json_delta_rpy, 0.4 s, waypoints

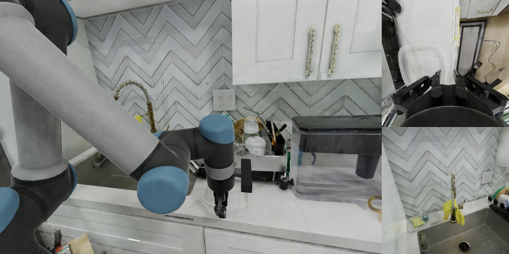R 495 -145 49, 17 15 -97, -75 -62 -23, 35. Camera 176 -480 464, 54 78 -32, 81 -59 -9

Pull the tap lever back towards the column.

{"arm": {"position": {"x": -7.9, "y": -2.4, "z": 40.9}, "rotation": {"roll": -0.1, "pitch": -0.2, "yaw": 0.4}}}
